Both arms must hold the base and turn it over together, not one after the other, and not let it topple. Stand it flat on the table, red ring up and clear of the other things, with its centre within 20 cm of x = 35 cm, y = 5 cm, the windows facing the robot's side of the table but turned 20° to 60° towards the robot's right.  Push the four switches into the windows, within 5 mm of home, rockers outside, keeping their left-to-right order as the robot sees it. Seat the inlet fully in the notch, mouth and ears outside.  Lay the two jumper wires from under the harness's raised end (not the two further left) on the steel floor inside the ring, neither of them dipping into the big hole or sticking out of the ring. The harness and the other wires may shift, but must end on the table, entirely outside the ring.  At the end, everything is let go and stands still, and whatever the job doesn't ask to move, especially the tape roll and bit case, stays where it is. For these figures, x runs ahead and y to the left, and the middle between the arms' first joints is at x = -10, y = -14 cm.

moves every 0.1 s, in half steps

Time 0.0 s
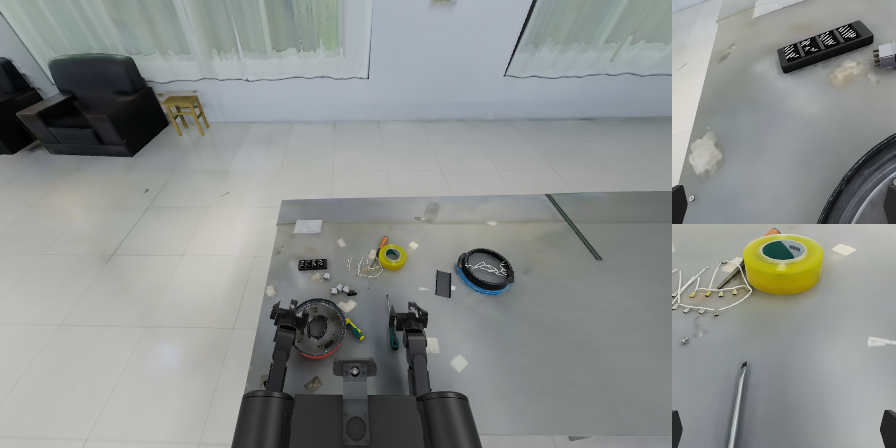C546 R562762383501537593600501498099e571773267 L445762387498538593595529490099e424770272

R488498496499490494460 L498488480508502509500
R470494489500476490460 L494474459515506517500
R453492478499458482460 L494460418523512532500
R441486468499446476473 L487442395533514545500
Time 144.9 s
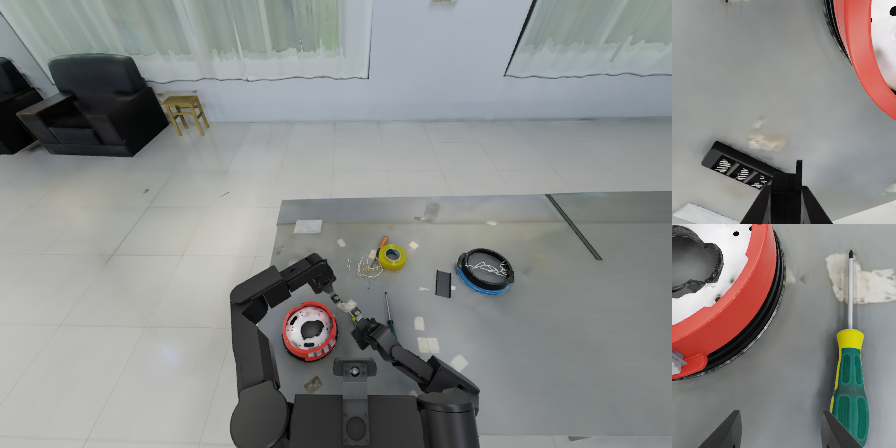C546 R510763360456576547576503565039e598754309 L476754404491594532420512442014e420691357

R560450579485542493500 L442500441516590492490e383398442
R565464585486544489500 L418500439518604512490
R574490587481548485500e524414591 L420498449505592519490
R576502591480548487500e545364613 L432522456493584525490
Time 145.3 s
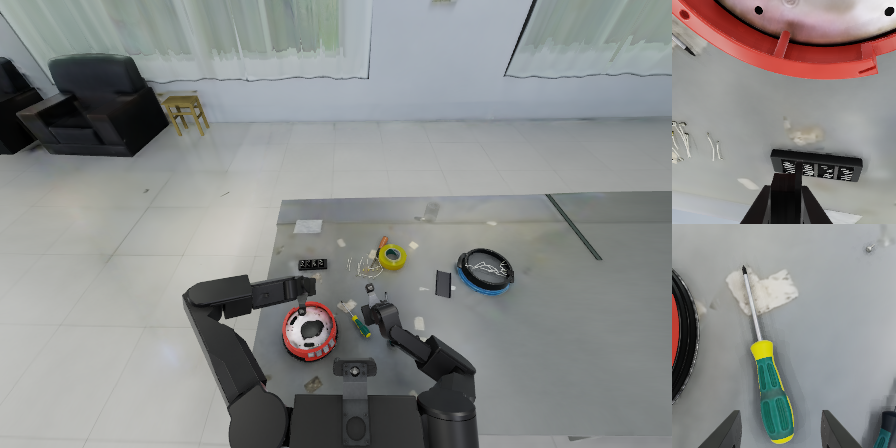C546 R524754377477585547594507533039e598744323 L464752396520591537402516513014e400669345

R573508571485532478500 L441532465486582530490
R563514553488526483500 L437522480489580532490e481484482
R520526516489512491500 L425514501492576532490e477500481
R505518504494502495500e503468518 L433516500489572527490
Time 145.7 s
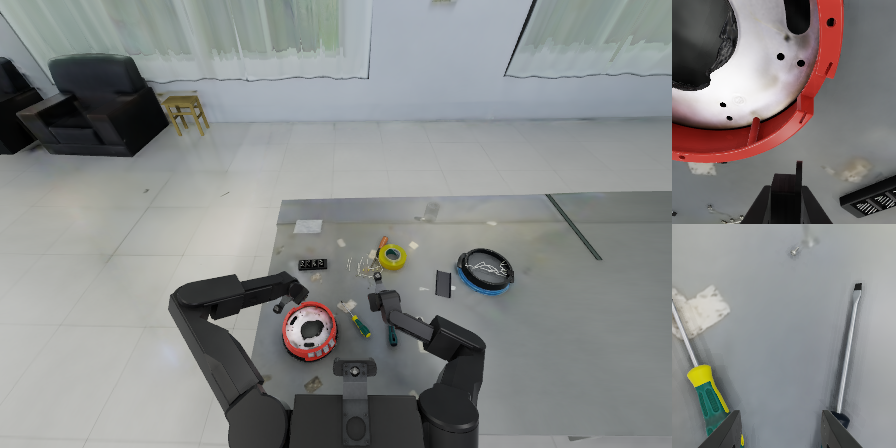C546 R534754385491589545598501519039e603729334 L456755390519597517425504566014e397664342

R502508504e508466516 L447528506494554523490
R509504505 L455534508497536520490e498530506
R504506498 L478530511500520510490e490544503
R501510496 L502536504
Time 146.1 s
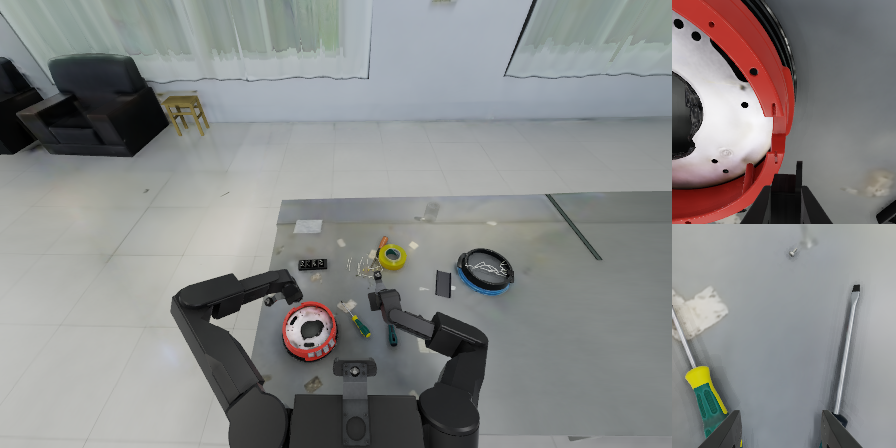C546 R534754386491589544598500519039e604724336 L450759390511599510450497586014e396668342

R500506500e504474514 L490528500
R500506500e503474512 L489514501e494518498
R506496502 L490510503e494514498
R502496504 L493512499
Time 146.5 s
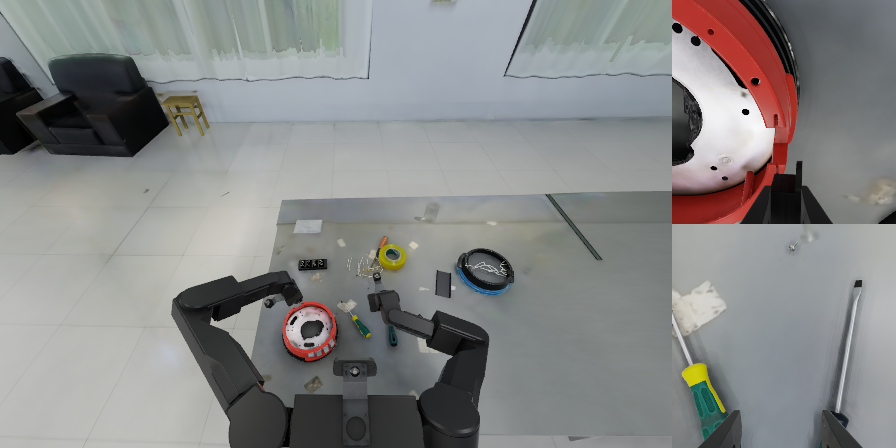C546 R534756385492590543598499519039e604722337 L449761390512599509449498586014e396670342

L493510499
L493510499
L494510501
L496508499
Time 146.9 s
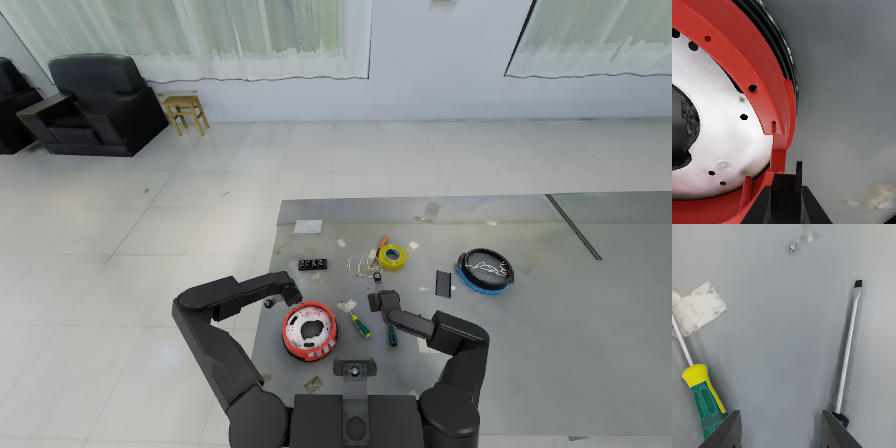C546 R534756385492590543598500519039e604722337 L449762390512599509448498586014e396671342

hold
hold
hold
hold
L497510500497500500490
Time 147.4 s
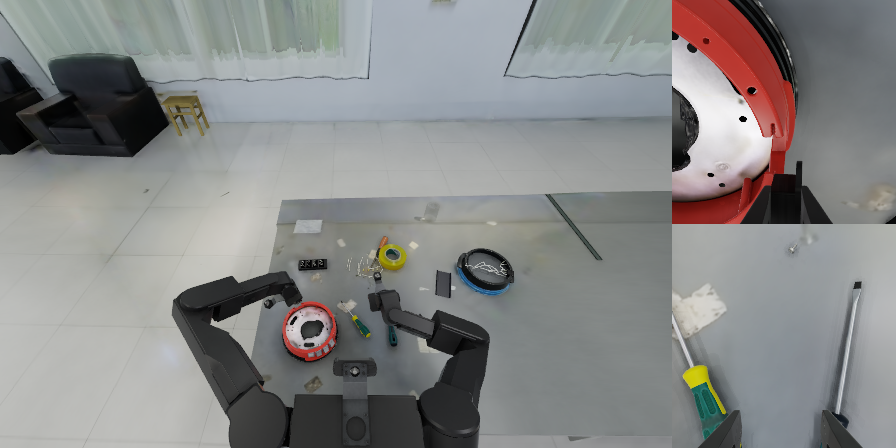C546 R534756386492590543598500519039e604721337 L448762390512599509448498586014e396671342

L494522501493500499490
L497522500e494534501
L500518503e491534498
L511510499
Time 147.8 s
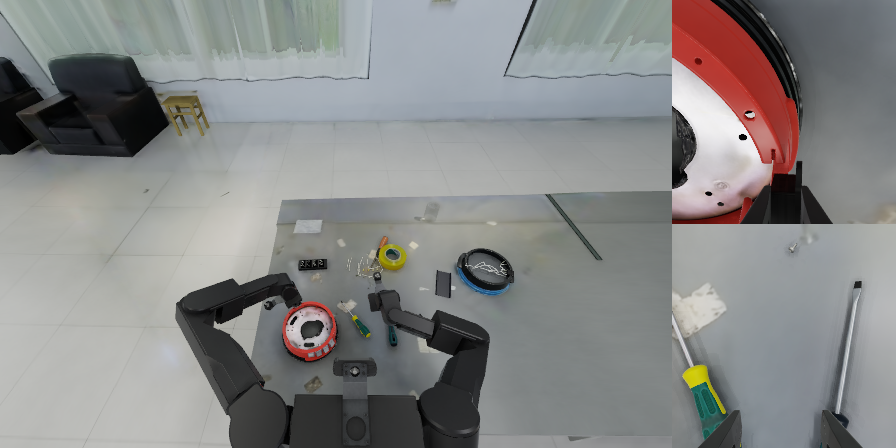C546 R534756386492590543598500519039e604721337 L448767389511599505449501586014e395676342

L500504500
L494500501
L493502497
L494504498499500502490e492514494
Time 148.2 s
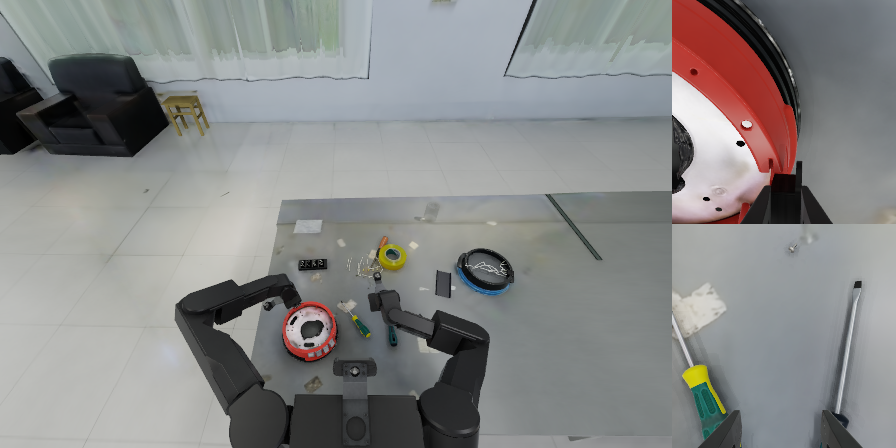C546 R534756386492590543598500519039e604721337 L447768389511599506448501586014e394677342

L497506498498500506490e500516500
L506510499493498509490
L506508502490500515490
L513510506490502515490
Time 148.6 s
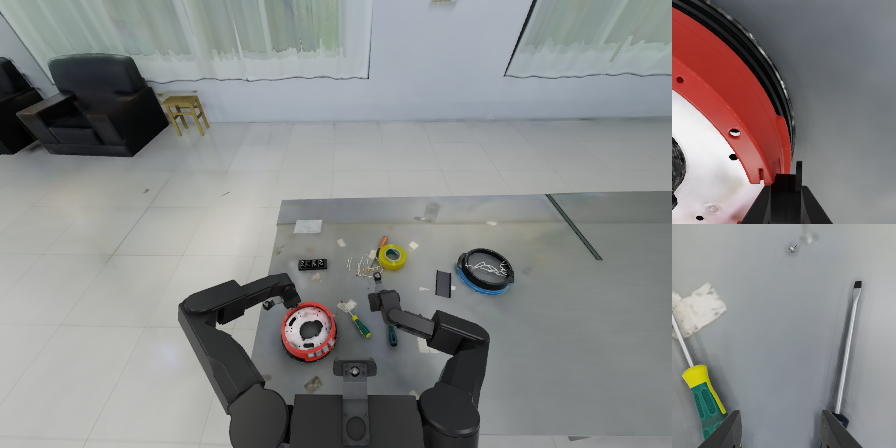C546 R534756386492590543598500519039e604721337 L445769389502600501448500585014e396679343

L519510502490504515490
L515510504490502515490
L515510504490500515490e533512523
L514512501492502514490e531514522
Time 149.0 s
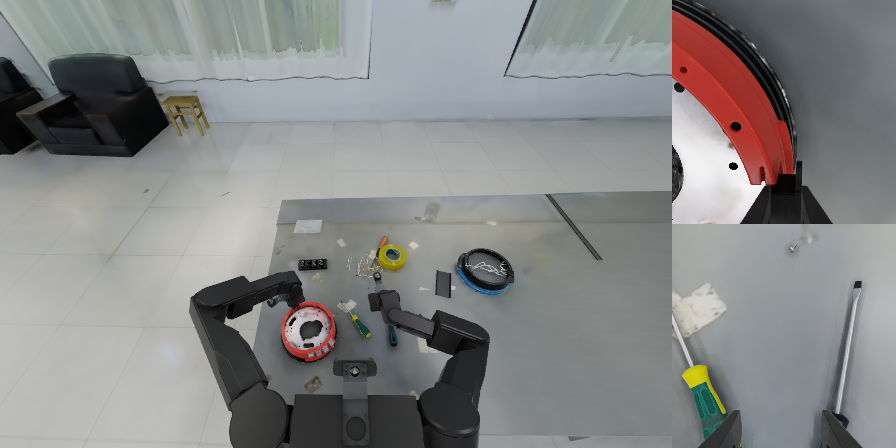C546 R534756386492590543598500519039e604721337 L445771389490599494448500585014e402680348

L517514495491502511490
L515506497493502512490
L515506497493502512490
L517506495493502505490
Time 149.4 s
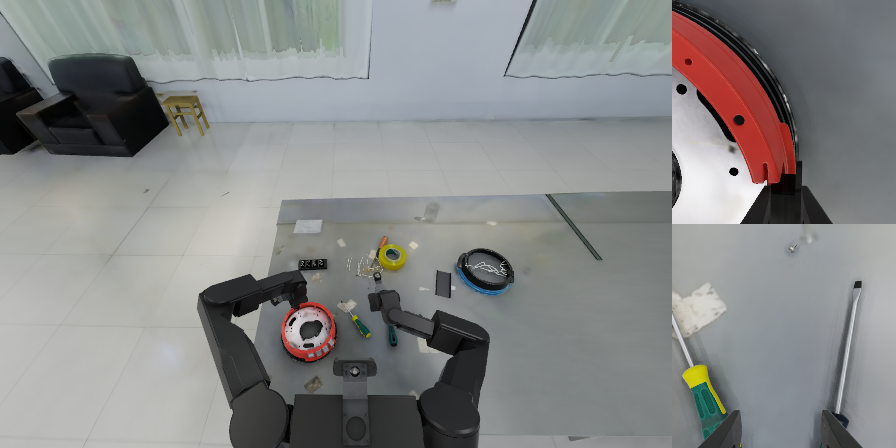C546 R534756386492590543598500519039e604721337 L446771389482598490448499585014e406681350

L516506492
L515506494
L515506494
L513506493
L515506494
L515506494
L513506493
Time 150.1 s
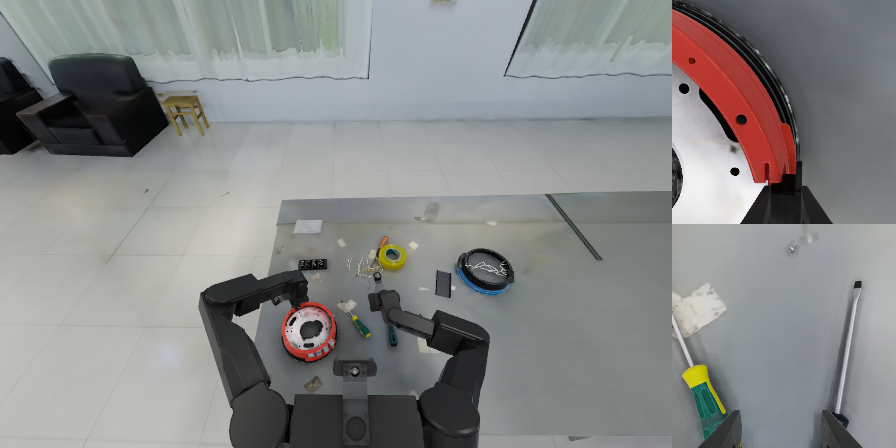C546 R534756386492590543598500519039e604721337 L447771389482598489448500585014e406681351

L511506493
L508506493
L507506495
L507506495
L507506495
L508506493
L507506495
L507506495
L507506495
L508506493
L508506493
R493508525 L505506494499500502514
R484518549 L505506494499502502514
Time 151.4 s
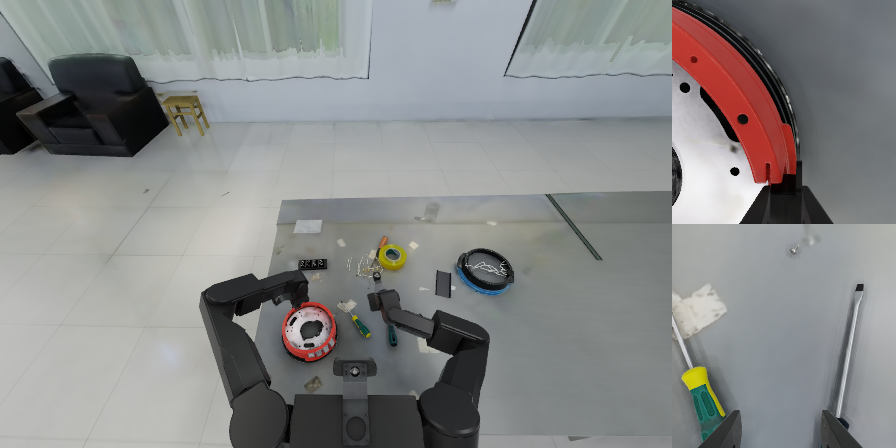C546 R534757387492590543598499520039e603721338 L447772389481598489448500585020e407681351

R470532592 L505506494497502500513
R449540618e424498550 L505500497
R447544634499506502500e411494557 L504490501
R461542638500506497500 L503482502
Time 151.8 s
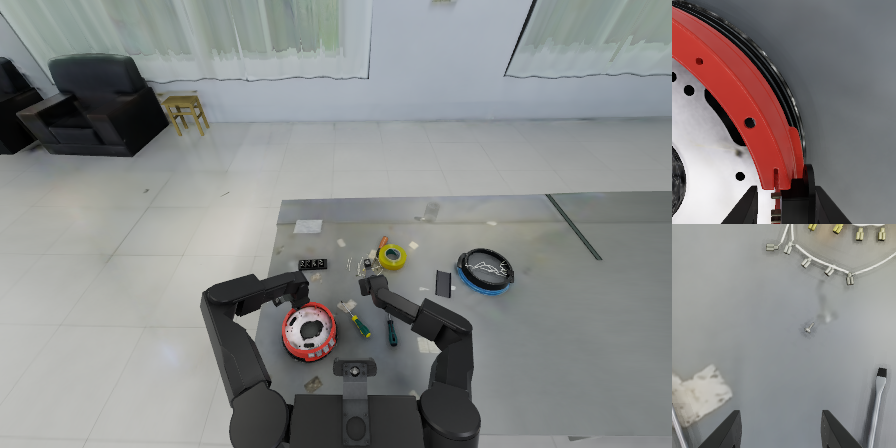C546 R525764410490589544598500522039e591721346 L447773388481597488448501585027e408681351

R459556626496506499500 L505464504
R461558622497508500500 L503450505
R472552596497508500500 L503434512
R488552567496510499500 L503432512
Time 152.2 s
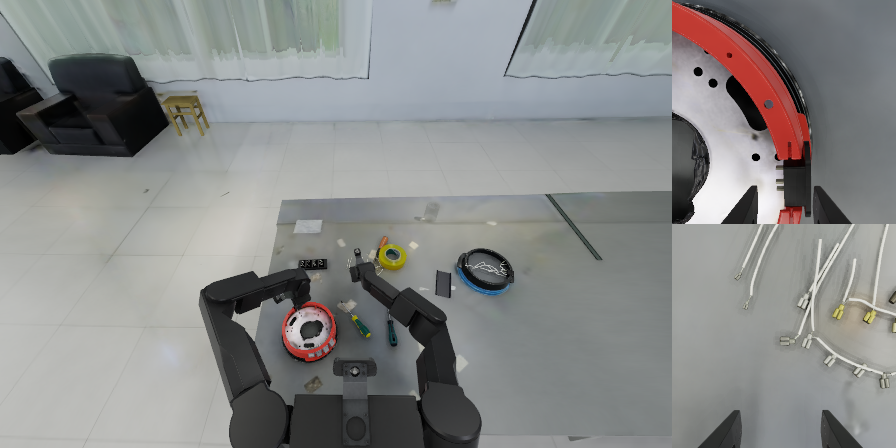C546 R518774430491589545598499521039e574720353 L449766388481597487449502586027e407677351

R498550532496506499500 L498440509504498498512e493452489
R499538514496504499500 L492450507504498498512e493454489
R492518504 L485466509504500501508
R484510498 L490484503
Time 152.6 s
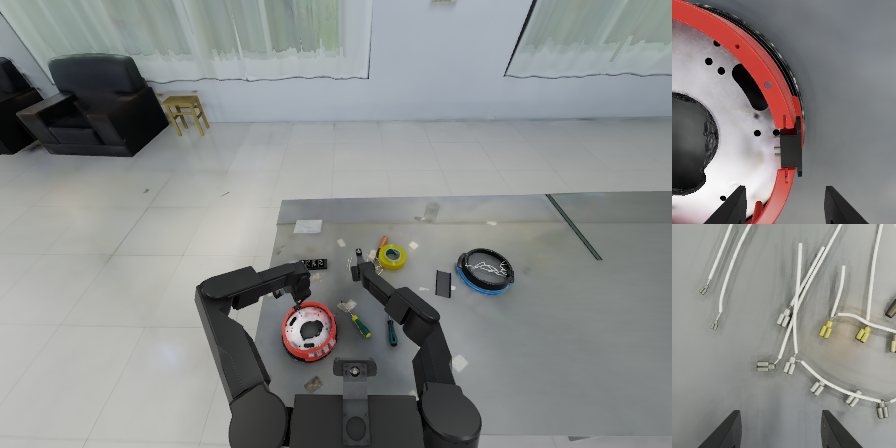C546 R520779434494590544598498518039e569720354 L450758389482598489450501586039e407671350

R480504497 L487494500
R478502495 L487494500
R485500496 L487496500
R496500499 L489496501
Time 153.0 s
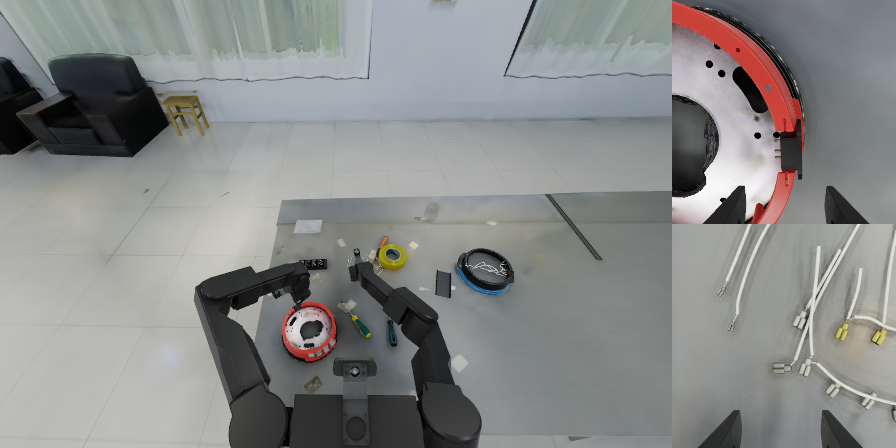C546 R518779434492590544598499519039e568720354 L449758389482598488449501586039e407671350

L492496501
L496494502
L499494502
L499496502
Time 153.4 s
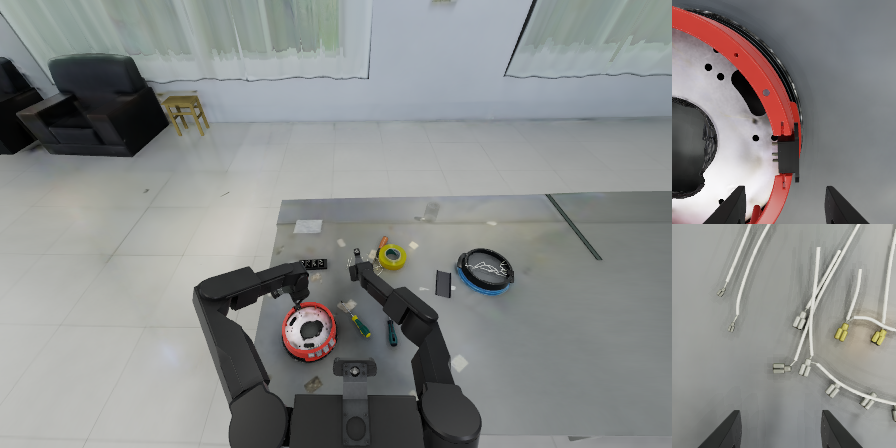C546 R518779434492590544598499519039e568720354 L449758389482598488449501586039e406671349

hold
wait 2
R496514512500500500495 L478492493500504500500
R494528523500502500495 L453482485502508501500
R496530525498504499492 L412468473503514500500
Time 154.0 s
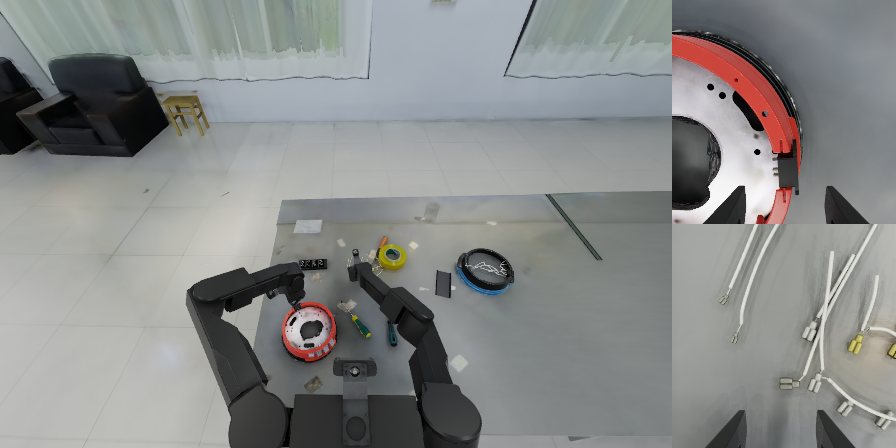C546 R516782435491590544598500520034e565721354 L445756387482598488451502587039e403669347

R501524524498504499492 L388460464503520500500
R510512523501504498492 L374462459502520497500
R512508517501504498492 L377468458502520497500
R505508509500500500495 L376474457503520500500
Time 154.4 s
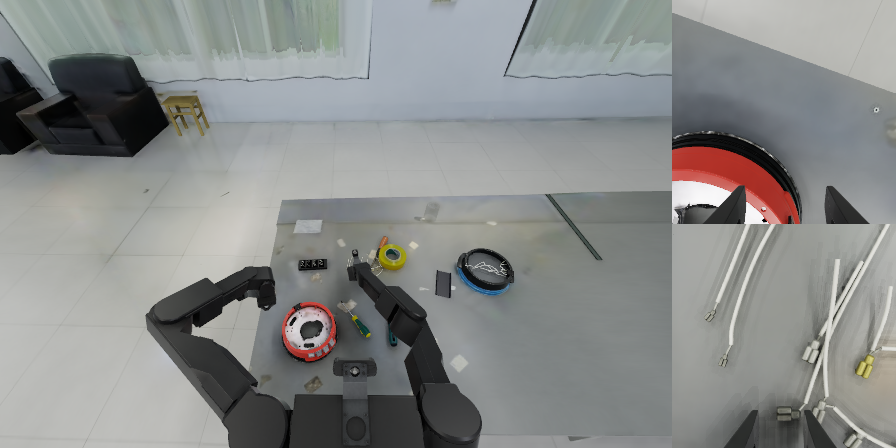C546 R516787438492590543598500519021e558720355 L418748378482598493469501595039e385665329

R502506507 L374478459504520498500
R501502508 L403484468502514497500
R501500508 L425488481503508500500
R502502507 L463492498e483512476
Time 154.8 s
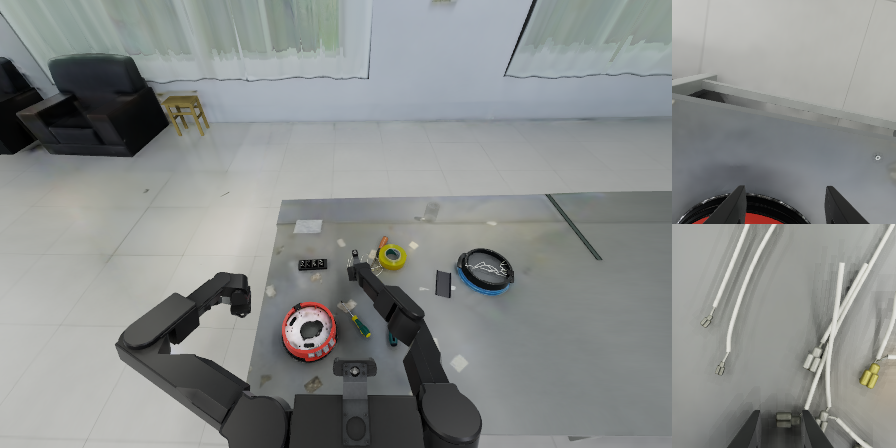C546 R516788439492590543598500519020e557719355 L401746371483598495480501598039e375665316

R502504504 L488494506e493512492
R503504502 L498502506
R503502502 L496510499
R503502502501502498495 L496508499
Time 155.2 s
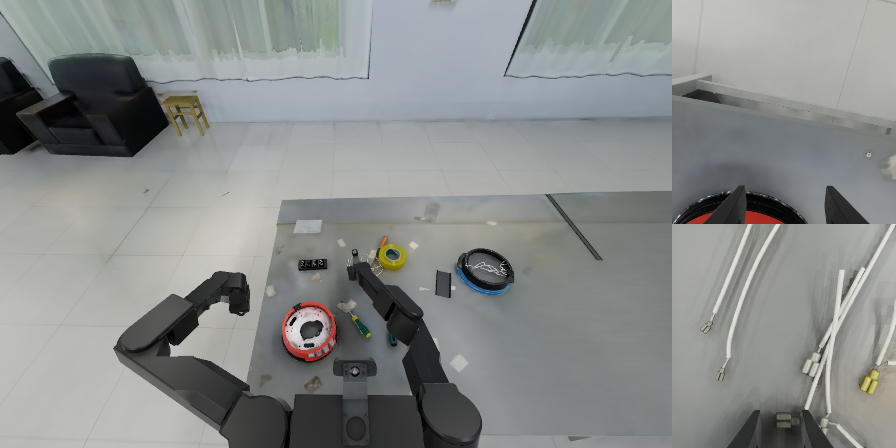C546 R516788440492590543598500519019e556719356 L401744372483599497481499598039e374666314

R503502502501502498495 L496508499
R503502500498500499492 L497504500
R504502501500500497494
R509502502501502498495
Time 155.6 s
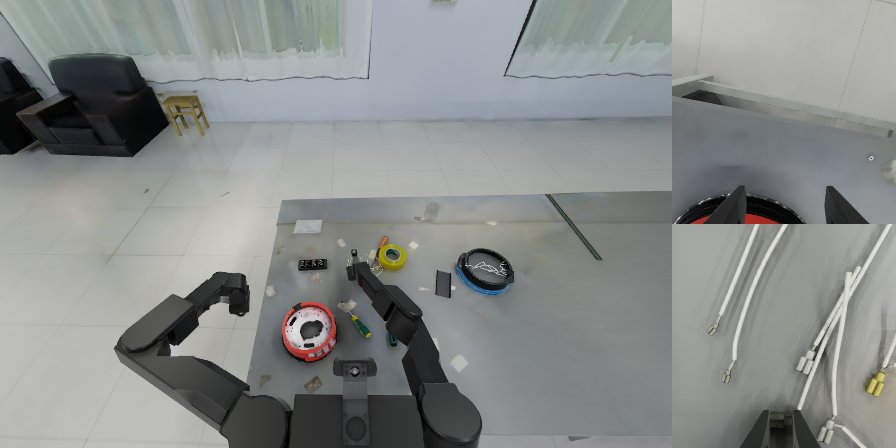C546 R515788440491590544598500519011e555719356 L400745371483598497480500598039e374666314

R509500502501502498495
R507500501500500500495
R503502500500500500495
R503500500500500500506
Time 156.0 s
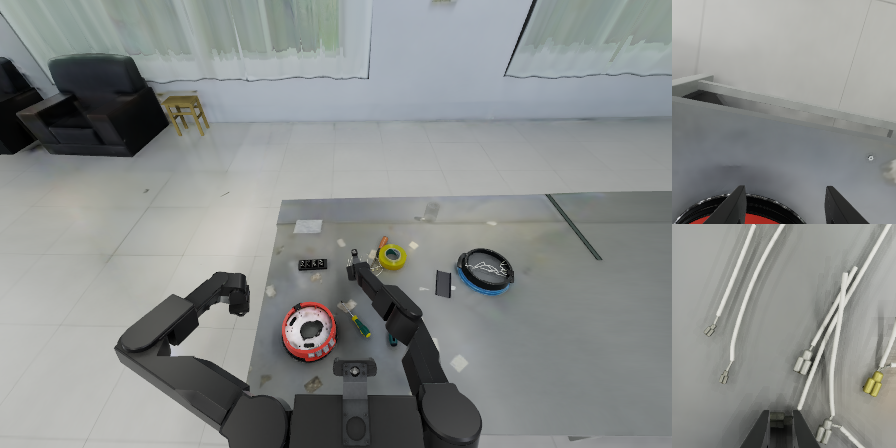C546 R515788440492590544598500519011e555719356 L400745371483598497480500598039e374666314

hold
R502496497
R501492493
R499490476
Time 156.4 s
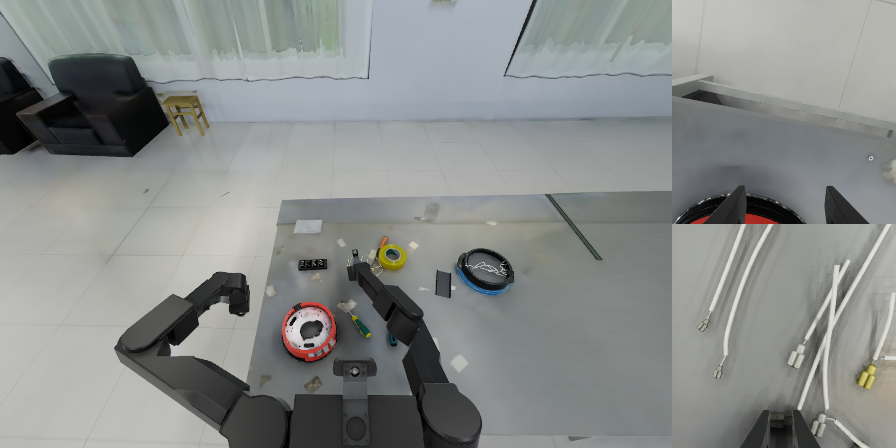C546 R516788439493590543598500518011e556719356 L400745371483598497480500598039e374666314

R492486463
R476486447503494502500
R467488435504492501500
R461486428503490502500
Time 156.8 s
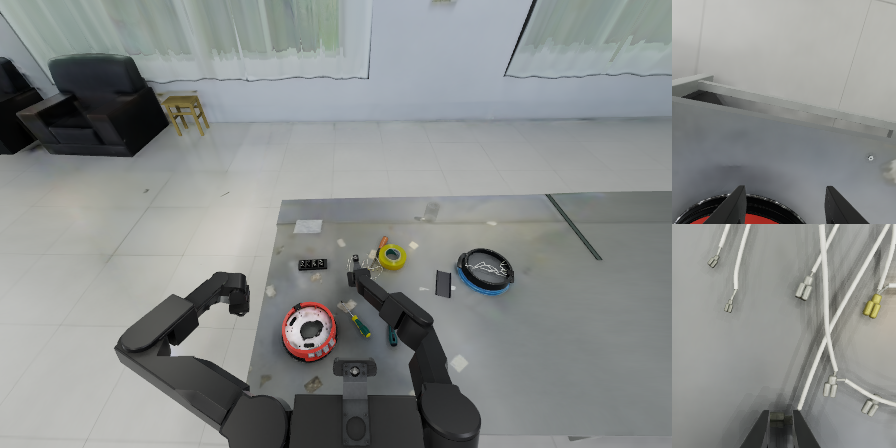C546 R516787431494590543599499515011e565725352 L400745371483598497480500598039e374666314

R462484426503492502500
R467468433504494501500
R467456433503492502500
R470456448503492502500
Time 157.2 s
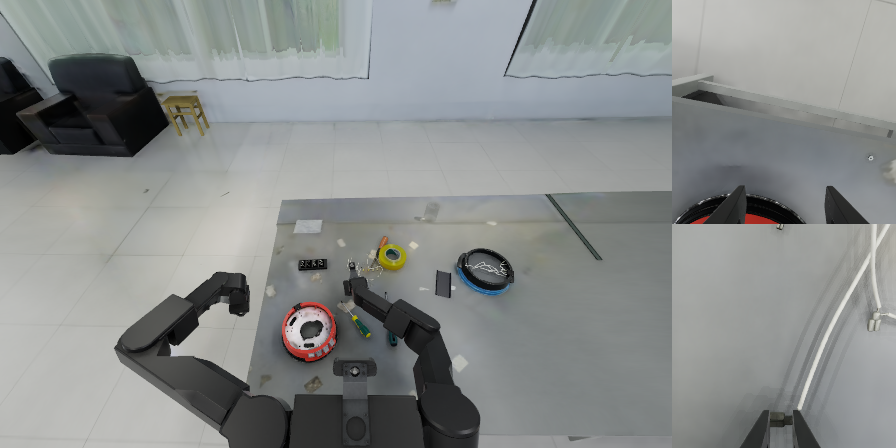C546 R511783416493590543599500516011e571729349 L400745371483598497480500598039e374666314

R477464461503492502500
R489480478503494500500
R496490492
R502496497e504508495
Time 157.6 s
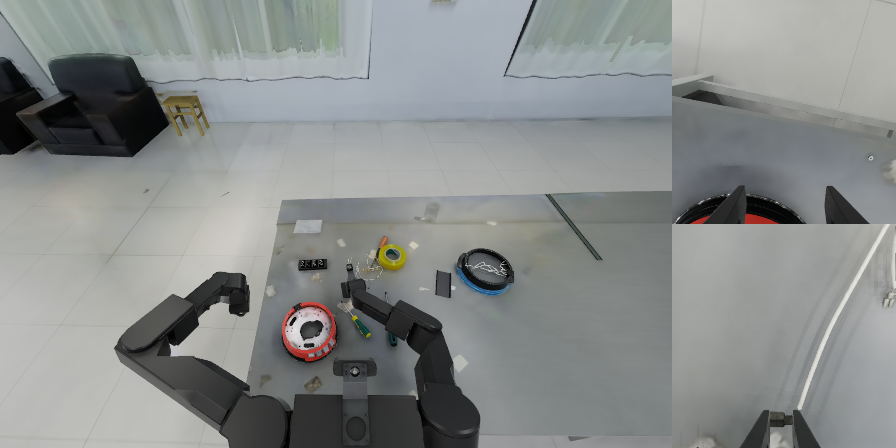C546 R508780413492590543598500518011e572729349 L400745371483598497480500598039e374666314

R501496498e504508495
R497500495
R497494498
R496494499
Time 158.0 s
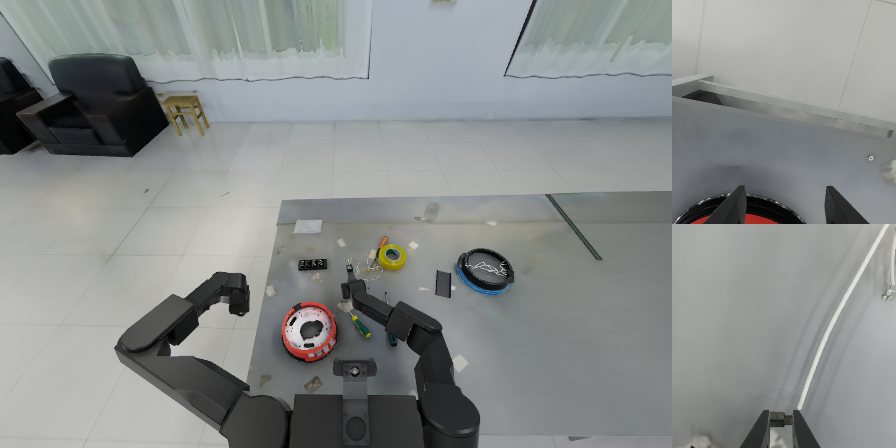C546 R509780412493590543598499519011e572730348 L400745371483598497480500598039e374666314

R500496500
hold
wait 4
R496502492
R492506484
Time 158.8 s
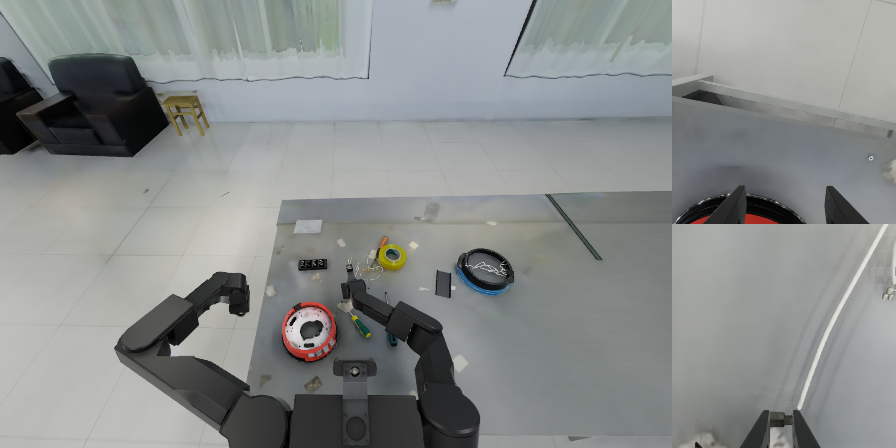C546 R508779412492590544598499519011e573730348 L400745371483598497480500598039e374666314

R477496461498494503500
R465486441495488503500
R442450423493474505500
R424428409491464508500
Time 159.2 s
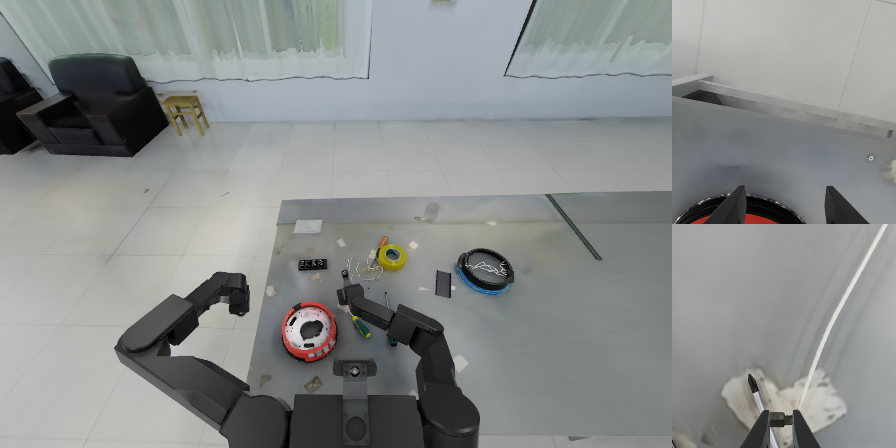C546 R501775399485592536596504528011e574730347 L400745371483598497480500598039e374666314

R416412407491460511500
R417406408493460512500
R414424403491460511500
R407440392488458511500e465462528
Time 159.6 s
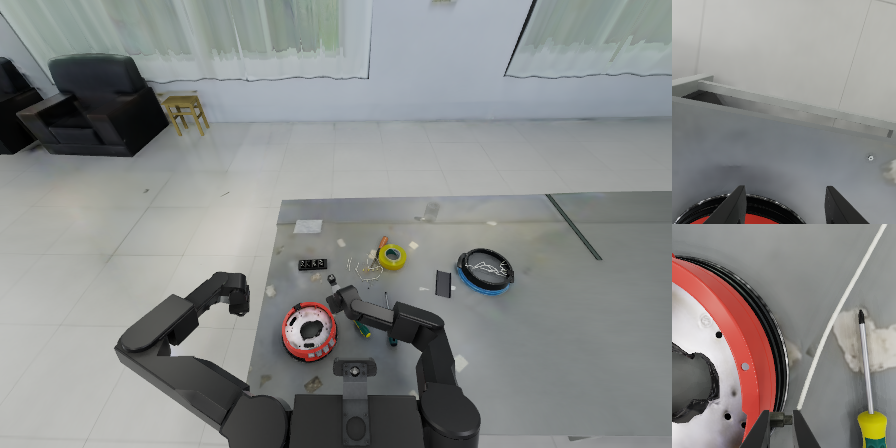C546 R488761381471593521586515549011e572726350 L400745371483598497480500598039e374666314

R393456387487454513500e450468527
R397462389493452512500
R397484382487454513500
R397500372483454512500e427506505
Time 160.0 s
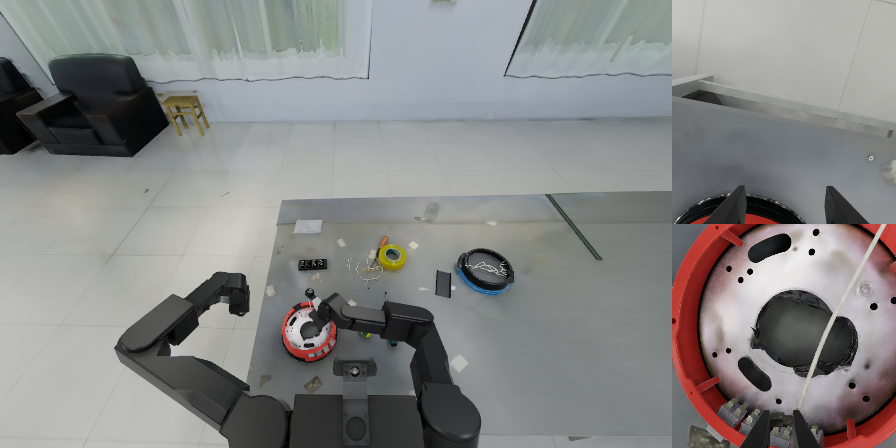C546 R472754364460592507568524569011e565723353 L400745371483598497480500598039e374666314

R415506391485462509500e435496507
R439502423493470505500
R466498463496486502500
R481500482
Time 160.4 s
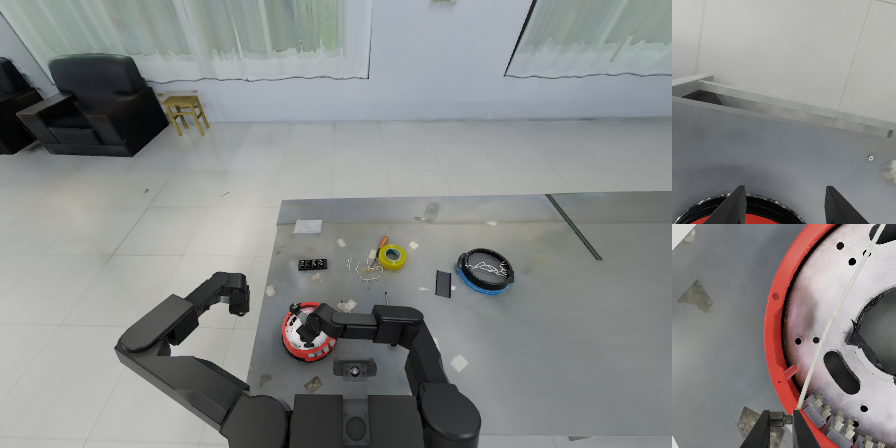C546 R460755348456589491552533578011e557724353 L400745371483598497480500598039e374666314

R489502491
R491502493e488490506
R489502494e489490507
R493502497
